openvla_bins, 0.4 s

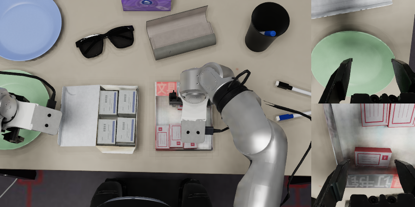R 79 -2 902, 1 19 98, -100 -2 1, 65. L -278 44 841, 0 25 97, -19 95 -25, 57. Camera 905, 0 -24 -97

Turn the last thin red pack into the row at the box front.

128 130 136 129 129 128 204 128 128 128 128 128 128 176
